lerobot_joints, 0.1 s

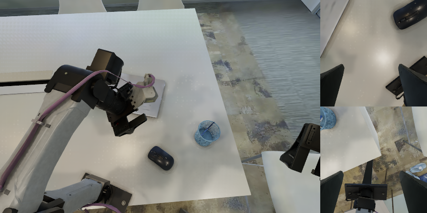R joints -10 85 111 -88 -6 -9, 272 -265 305, 47 2 -88, 1 -100 -1, 87. L joints 4 78 83 -80 20 47, 245 211 211, 26 -33 -91, -72 -69 4, 87. Camera 95 34 702, 43 17 -89, 37 -93 0
{"right_j1.pos": -10.3, "right_j2.pos": 84.9, "right_j3.pos": 110.7, "right_j4.pos": -87.9, "right_j5.pos": -6.0, "right_j6.pos": -9.1, "right_grip.pos": 100, "left_j1.pos": 3.7, "left_j2.pos": 78.0, "left_j3.pos": 82.8, "left_j4.pos": -79.9, "left_j5.pos": 20.3, "left_j6.pos": 46.6, "left_grip.pos": 100}

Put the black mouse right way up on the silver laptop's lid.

{"right_j1.pos": -10.3, "right_j2.pos": 84.9, "right_j3.pos": 110.7, "right_j4.pos": -87.9, "right_j5.pos": -6.0, "right_j6.pos": -9.1, "right_grip.pos": 100, "left_j1.pos": 0.8, "left_j2.pos": 76.9, "left_j3.pos": 78.7, "left_j4.pos": -78.7, "left_j5.pos": 24.6, "left_j6.pos": 58.3, "left_grip.pos": 100}
